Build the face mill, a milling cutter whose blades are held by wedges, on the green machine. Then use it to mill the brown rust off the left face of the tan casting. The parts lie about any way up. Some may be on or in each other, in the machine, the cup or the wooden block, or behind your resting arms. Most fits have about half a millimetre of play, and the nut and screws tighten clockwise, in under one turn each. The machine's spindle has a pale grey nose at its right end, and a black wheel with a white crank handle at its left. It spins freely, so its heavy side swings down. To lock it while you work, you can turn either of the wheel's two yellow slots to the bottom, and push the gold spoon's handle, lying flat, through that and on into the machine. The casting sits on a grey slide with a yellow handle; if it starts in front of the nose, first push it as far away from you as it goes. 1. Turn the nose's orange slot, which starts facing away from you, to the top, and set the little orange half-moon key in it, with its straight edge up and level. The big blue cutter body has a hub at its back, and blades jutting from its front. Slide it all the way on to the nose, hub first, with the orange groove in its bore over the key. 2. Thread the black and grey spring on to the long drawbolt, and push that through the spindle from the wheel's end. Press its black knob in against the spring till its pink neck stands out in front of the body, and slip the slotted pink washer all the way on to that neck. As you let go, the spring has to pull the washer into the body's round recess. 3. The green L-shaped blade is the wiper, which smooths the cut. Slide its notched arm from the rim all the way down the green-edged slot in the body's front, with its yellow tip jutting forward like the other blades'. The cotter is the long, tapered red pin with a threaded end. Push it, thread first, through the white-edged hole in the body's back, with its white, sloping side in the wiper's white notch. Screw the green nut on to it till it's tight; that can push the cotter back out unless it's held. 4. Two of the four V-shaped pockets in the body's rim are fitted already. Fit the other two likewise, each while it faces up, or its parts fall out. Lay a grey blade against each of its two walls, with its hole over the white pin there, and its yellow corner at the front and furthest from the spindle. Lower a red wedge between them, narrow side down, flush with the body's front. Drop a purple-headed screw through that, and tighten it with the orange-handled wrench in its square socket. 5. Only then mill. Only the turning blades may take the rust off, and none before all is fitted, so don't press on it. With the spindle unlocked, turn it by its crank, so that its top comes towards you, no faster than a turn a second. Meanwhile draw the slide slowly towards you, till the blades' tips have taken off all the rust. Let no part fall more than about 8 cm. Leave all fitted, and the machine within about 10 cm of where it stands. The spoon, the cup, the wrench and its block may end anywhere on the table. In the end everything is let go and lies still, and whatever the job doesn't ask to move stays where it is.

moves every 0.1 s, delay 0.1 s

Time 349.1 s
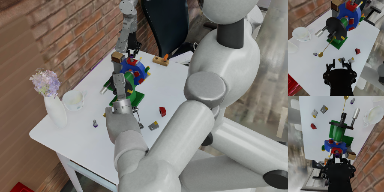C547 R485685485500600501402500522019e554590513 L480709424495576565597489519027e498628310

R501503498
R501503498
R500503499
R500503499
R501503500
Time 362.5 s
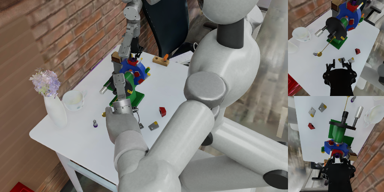C547 R486689485496600503403496522019e555591515 L480709424495576565597489519027e498628310

R500503500
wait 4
R500500500
hold
hold
hold
R500500500500500500514
R500500500500500500508
R500500500500500500506
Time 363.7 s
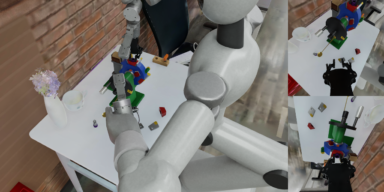C547 R486690485496600504403496522024e555591514 L480709424495576565597489519027e498628310

hold
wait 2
R500494500
R500488499
R500478499
R500472499
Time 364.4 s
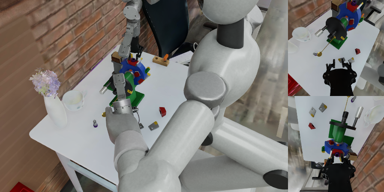C547 R487687484497600504403496522027e555590514 L480709424495576565597489519027e498628310

R499481500
R498493501
hold
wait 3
R512499508501501500509
R523499516502502499509
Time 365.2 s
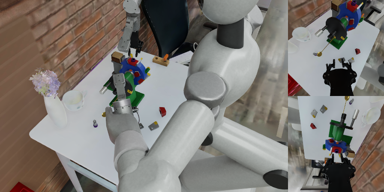C547 R487682485496600504403496522028e559587514 L480709424495576565597489519027e498628310

R529498520503503499508
R530498521503503499500
R531498521503503500500
R518499513
R517500513501502500500e517505511
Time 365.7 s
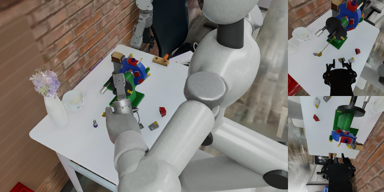C547 R502681494498600509404496527037e571586520 L480709424495576565597489519027e498628310

R525502519503503499500e523508514
R530503520502504499500
R528507521502503499500
R525511524503503499500
R524513524503503499500
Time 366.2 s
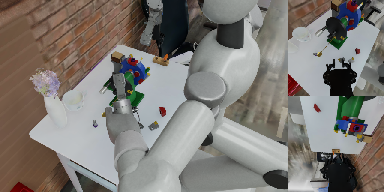C547 R513683504500599513405496531037e581588525 L480709424495576565597489519027e498628310

R520517523502503499500e519520515
R517521523502503499500e516525516
R518526520501504499500
R516528520501503499500
R512528521501502499500
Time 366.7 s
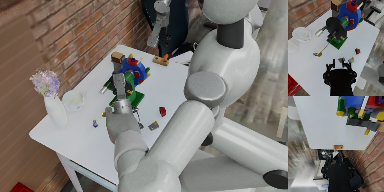C547 R522693517502598518407495535037e589597530 L480709424495576565597489519027e498628310

R510529521501502498500e506527511
R509529521502503498500e506531512
R511532518500504498500
R511532519501503499500
R506519513
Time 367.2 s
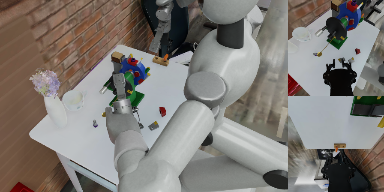C547 R526709529504597522408495539037e592608535 L480709424495576565597489519027e498628310

R507518511500501499500e505520505
R505521516501501499500e506524506
R509525514500503498500
R508520511
R504512507
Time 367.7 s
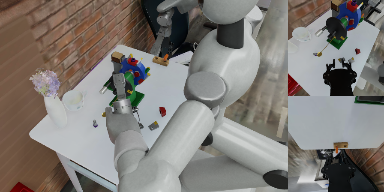C547 R529717535506597523409496541037e594615536 L480709424495576565597489519027e498628310

R503510506501501500500
R502509507e504513502
R504509507e504514502
R505509503500502499500
R503507503
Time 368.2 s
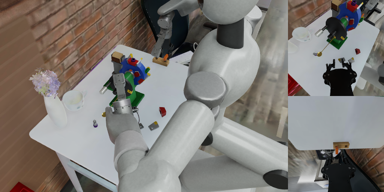C547 R530722539506597524409495542037e595619537 L480709424495576565597489519027e498628310

R500505504
R500505504
R501505504
R501504502e502507501
R501502501e502506501
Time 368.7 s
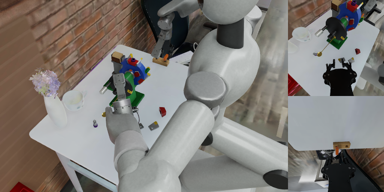C547 R530724541506597525409495542037e595620537 L480709424495576565597489519027e498628310

R501502499
hold
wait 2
R500509502499502499500
R500516504498503499500
R500517504498502499500
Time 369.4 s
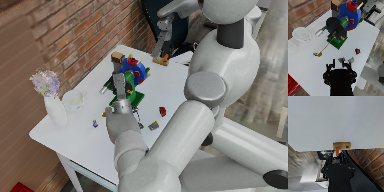C547 R531727542508597523411497545037e594622537 L480709424495576565597489519027e498628310

R500514502
R500512501
R501510501
R501507501
R500506501
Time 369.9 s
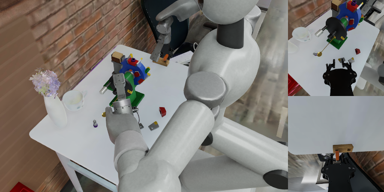C547 R531733543509597522411498545037e592625538 L480709424495576565597489519027e498628310

R500506501
R500507501
R500506500e501507500
R500503500499500500463e502506500
R502502499499501499463
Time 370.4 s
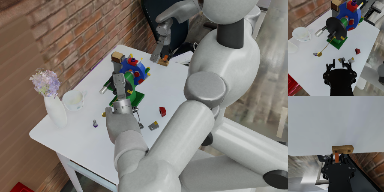C547 R531735543508597522411498545025e591626538 L480709424495576565597489519027e498628310

R501501500500500500475
R500501500500500500487
R500500500500500500487
R500500499500500500487
R500500499
R500500500
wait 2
R500495500
R501489499
R500479500
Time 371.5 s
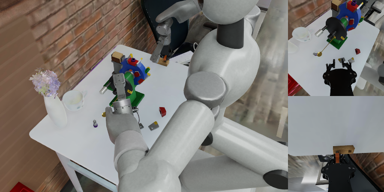C547 R531734543509597521411498545014e592626538 L480709424495576565597489519027e498628310

R499473501
R498481502
R498493502
hold
hold
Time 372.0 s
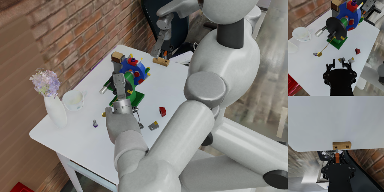C547 R531727543509597521411498545014e595623537 L480709424495576565597489519027e498628310

hold
R498497498500495500490
R495494495500490500490
R493491491500485500490
R491489489501482500490
R490488488501481500490
R490488488501481500490
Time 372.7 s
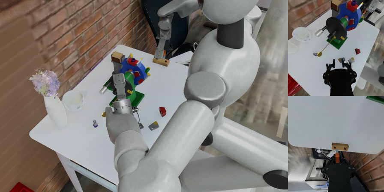C547 R528723539503597524402498520014e595621537 L480709424495576565597489519027e498628310

R490489488501481500490
R490489487500481500490
R490488487500481500490
R490488488501481500490
R491488488501481500490
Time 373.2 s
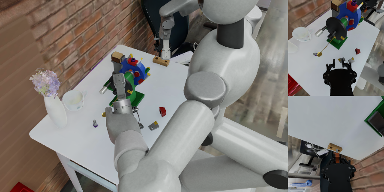C547 R523717533495597525401498485014e596619537 L480709424495576565597489519027e498628310

R491489488501481500490
R490489488501481500490
R490488488501481500490
R490488488501481501490e503500500
R490488488500481501490e503500500
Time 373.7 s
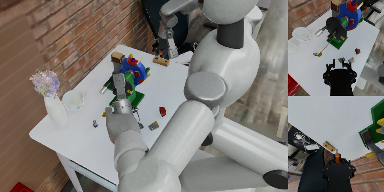C547 R518712527486596523413499451014e596617537 L480709424495576565597489519027e498628310

R491489487500482500490
R489488488501481500490
R488488487501480501490
R489488488501481501490
R490488487501481500490
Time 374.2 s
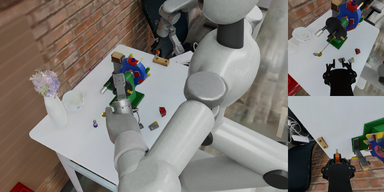C547 R514707520480596518434500425014e597615536 L480709424495576565597489519027e498628310

R489487487501481500490
R489487487501481501490
R489488488501481501490
R490488488500481500490
R489488488501481500490
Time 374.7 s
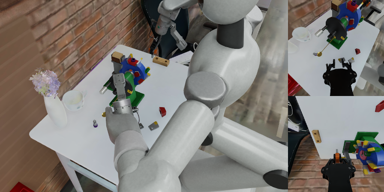C547 R509701513475596510465501406014e596613536 L480709424495576565597489519027e498628310

R489487489501481501490
R490488488501481500490e495503501
R490488490501482500490e494503501
R490490488500482500490
R490490488501482500490
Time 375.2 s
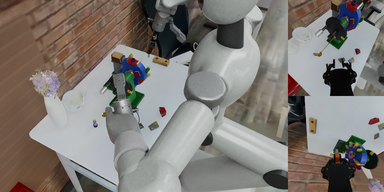C547 R504696508472596503496502400014e593613536 L480709424495576565597489519027e498628310

R490489488501481500490
R491489488501481500490
R491490488501482500490
R491490487500482499490
R491490487500481499490e487490497
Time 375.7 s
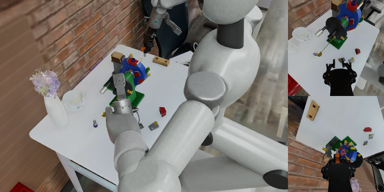C547 R499689501472596495534504406014e588612536 L480709424495576565597489519027e498628310

R491490487500481499490e487483495
R490487489502482500490
R490487489501482501490
R490489488501481500490
R490488489501482500490e485470486
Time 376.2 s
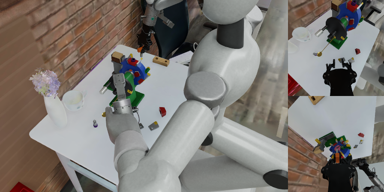C547 R495685495476596487562504421014e583607533 L480709424495576565597489519027e498628310

R490487489501481500490e485469485
R489486492503481501490
R489487491502482501490
R490488489502482500490
R490488490502482500490
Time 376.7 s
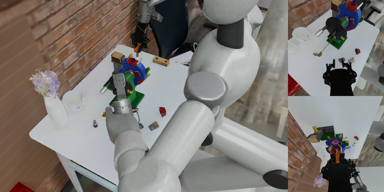C547 R490679488482596480587506450014e575596527 L480709424495576565597489519027e498628310

R490489489501481500490
R490490489501481500490
R493497494501489500490
R496503498501497500490
R498506499500499500490
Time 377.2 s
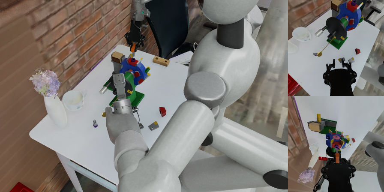C547 R487676484488597478596506473014e569593523 L480709424495576565597489519027e498628310

R498507499500498500490
R499505500
R499502500
hold
hold
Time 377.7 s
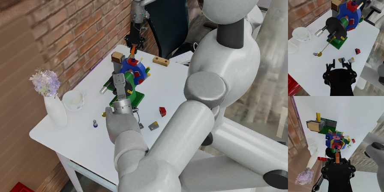C547 R487678484488597478596506474014e568593523 L480709424495576565597489519027e498628310

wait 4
R500501500500502500490
R500502500500505500490
R501504499500503500490
R501505500
R501504500
R501503500
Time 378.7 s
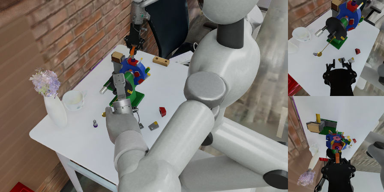C547 R486679484487597478595506471014e568594524 L480709424495576565597489519027e498628310

R501503500
R501503500
R501504500
R501505500
R501505500
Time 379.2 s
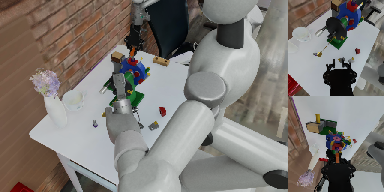C547 R486681484487597478595506471014e567594524 L480709424495576565597489519027e498628310

R501504500
R501502500
hold
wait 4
R500500500499508500490
R500500500499517500490
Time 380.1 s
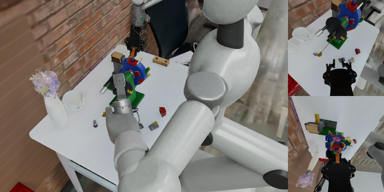C547 R486682484486597479594506466014e568595524 L480709424495576565597489519027e498628310

R500500499499519500490
R500500499499518501490
R500500499499518501490
R500500499498518500490
R500500499498518500490
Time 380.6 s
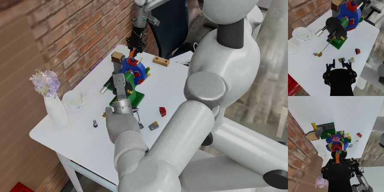C547 R486682484479596483578506438014e570598527 L480709424495576565597489519027e498628310

R500501500499518501490
R500501499499518501490e502499501
R501501499498518500490e501491496
R500500500500517500490
R500500500500517501490
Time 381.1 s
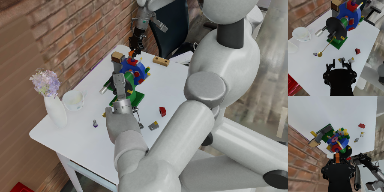C547 R486682484473596488552504415014e571599528 L480709424495576565597489519027e498628310

R499500500500518501490
R500500500500518500490e497476486
R499500500500518500490e496476485
R500500500500517501490
R500500500500517501490
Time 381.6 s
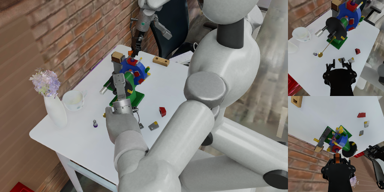C547 R486682485469595498516503401014e570591523 L480709424495576565597489519027e498628310

R500500499500518500490
R500500499500518500490
R500500500500518501490e494500497
R500500500500518501490e494503500
R500501498499518500490
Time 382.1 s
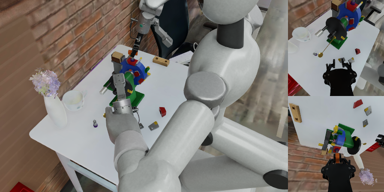C547 R486682485469595508481502402014e568587519 L480709424495576565597489519027e498628310

R500501498499517500490
R499500499499517501490
R498500500499518501490
R499500500500518500490e490501495
R499500500500518500490e490500494
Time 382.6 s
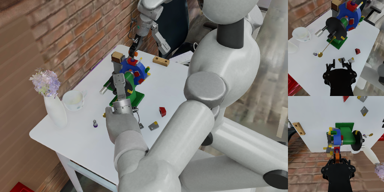C547 R486683485472595515452500412014e564587517 L480709424495576565597489519027e498628310

R498501499499518501490
R498500499499518501490
R499500499499518501490
R499500499500518501490
R499500500500518500490e489493486
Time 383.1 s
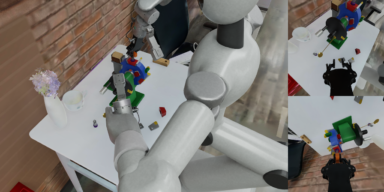C547 R486683485478595523423498437014e559586514 L480709424495576565597489519027e498628310

R498500500499518500490e490492485
R497500501500518501490
R498500501500519501490
R499500500499519501490
R499501500499518501490
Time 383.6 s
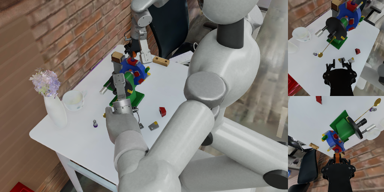C547 R486683485486595527407496464014e555585509 L480709424495576565597489519027e498628310

R498501500499518500490e491496487
R498501499499518500490e491495486
R498500501501518501490
R499500501500519501490
R499501501499519501490
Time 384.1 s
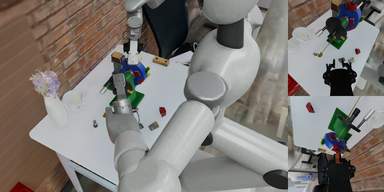C547 R487683485495596529400495498014e551584504 L480709424495576565597489519027e498628310

R499501500499518501490
R498501500500518500490e492500491
R498501500500519500490e492499490
R498500502500519501490
R499501502499518501490
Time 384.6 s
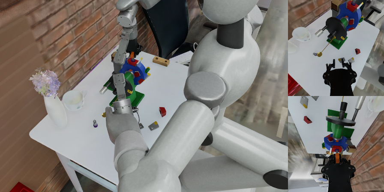C547 R487683485504596527406495532014e547586502 L480709424495576565597489519027e498628310

R498501501499518501490
R498501501500519501490e494501493
R498501501500519501490e495500492
R499500502500518501490
R499501502500518501490
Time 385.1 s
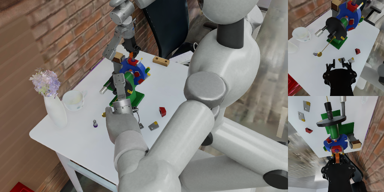C547 R487683484512597522422495563014e545586499 L480709424495576565597489519027e498628310

R499500502500518500490
R499500503501518500490
R499500503501518501490
R499500502501518501490
R499500502501510500490
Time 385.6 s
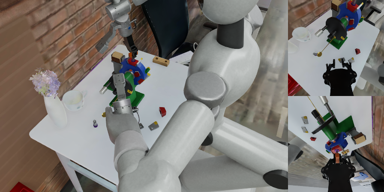C547 R487684484518597514452496588014e543581489 L480709424495576565597489519027e498628310

R499500503
hold
hold
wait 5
R500501501501500500540
R500501501501500500540
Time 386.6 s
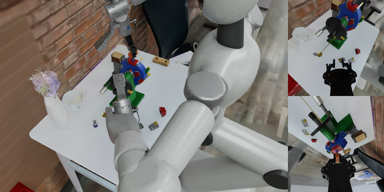C547 R487684485518597515454495589017e543580486 L480709424495576565597489519027e498628310

R500500499500500500538
R500500499500500500518
R500500499500500500505
hold
hold
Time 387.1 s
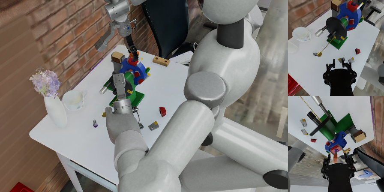C547 R487684485519597515454495589057e543580486 L480709424495576565597489519027e498628310

hold
R500500500500492500500
R500500500501483500500
R501499498500481499500e504504516
R501499499500482499500e504504517
R501502497499482499500
R501501498500481499500
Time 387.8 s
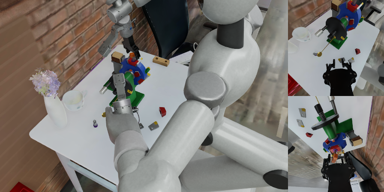C547 R486684485513597522427494568057e545581490 L480709424495576565597489519027e498628310

R501499499501481499500e505501510
R501499501501482499500e505504516
R502502497499482499500
R501501499500481499500
R501499500500481499500e506502513
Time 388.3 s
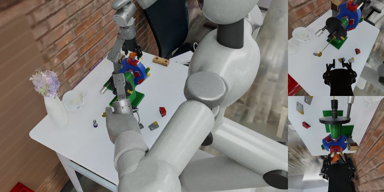C547 R486684485505596527408494538057e547580494 L480709424495576565597489519027e498628310

R501499501501482499500e506505518
R502502498499482499500
R502501498500482499500
R501499500501482499500
R500499501501481499500e507502513
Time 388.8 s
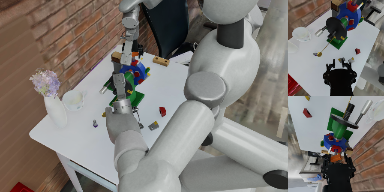C547 R486684485496596529400495504057e550580498 L480709424495576565597489519027e498628310

R500499502501481499500e508504516
R502501499499482499500
R502501499500482499500
R500499501501482500500
R500499501501481500500
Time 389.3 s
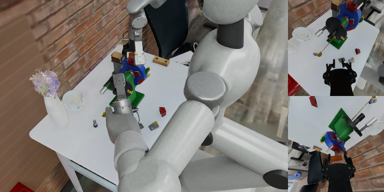C547 R486684485487595528405496469057e554581503 L480709424495576565597489519027e498628310

R501499501501481499500e509504514
R501500501501482499500e509506516
R501502499499482499500
R501501500500482499500
R501499501501482500500
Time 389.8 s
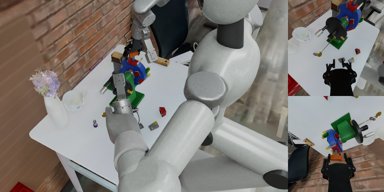C547 R485684485479595523422498437057e558582508 L480709424495576565597489519027e498628310

R500499501501482500500e510508516
R501500501500482499500e509511518
R502502499499482499500
R501500500500481499500
R501500501501482499500
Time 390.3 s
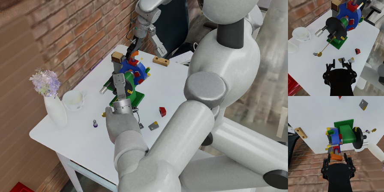C547 R485684485473595516449500414057e563585514 L480709424495576565597489519027e498628310

R500500501501482500500e508514517
R500500500501482500500e509517519
R501502499499482499500
R501501499500482499500
R501500501500482499500
